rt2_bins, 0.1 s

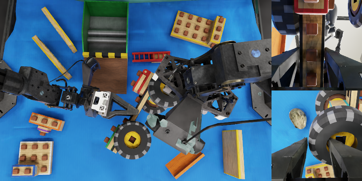R -42 -98 227, 1 6 -100, 51 86 6, 24. L -69 11 133, -16 -99 -5, -1 -5 100, 31. Camera -134 11 681, 21 -2 -98, 1 -100 2

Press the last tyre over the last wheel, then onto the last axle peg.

0 128 129 121 128 128 127 206 128 128 128 128 128 128 182
